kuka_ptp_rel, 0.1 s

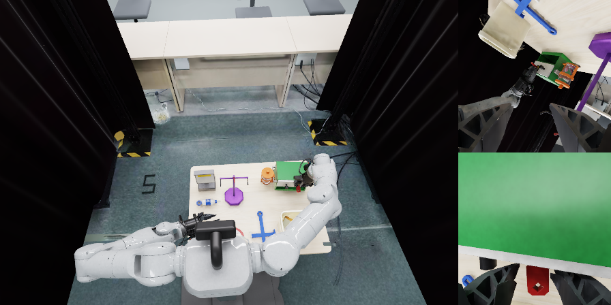R joints -1 -38 -47 -43 103 54 38, 442 -461 129, 3 26 -97, -10 -96 -26, 39. L joints 68 -14 -12 -122 112 14 19, 251 23 223, 33 -92 -21, 79 39 -48, 41. Camera -155 -43 1414, 56 -1 -83, -5 -100 -2

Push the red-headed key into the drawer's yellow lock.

R: PTP_REL {A1 0.33, A2 0.36, A3 0.15, A4 -0.69, A5 0.23, A6 -0.14, A7 -0.55}
R: GRIP(40.3)
L: GRIP(42.3)
